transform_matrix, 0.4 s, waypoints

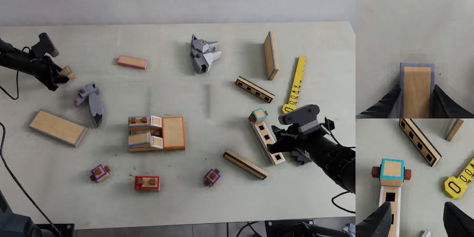R 281 -307 99, 71 10 -70, 32 -93 19, 52. L 501 350 20, 28 -42 -87, -84 -54 -1, 31. Camera 4 0 717, 44 -3 -90, -2 -100 2
right matrix: 0.630 0.317 0.709 0.281 0.356 -0.929 0.099 -0.307 0.690 0.190 -0.698 0.099; gripper: 0.052
left matrix: 0.466 -0.841 0.275 0.501 -0.730 -0.541 -0.419 0.350 0.501 -0.006 -0.865 0.020; gripper: 0.031

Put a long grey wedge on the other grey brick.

right matrix: 0.665 0.330 0.671 0.268 0.249 -0.944 0.217 -0.287 0.704 0.023 -0.709 0.069; gripper: 0.054
left matrix: 0.466 -0.842 0.272 0.500 -0.729 -0.540 -0.422 0.349 0.502 -0.001 -0.865 0.018; gripper: 0.000
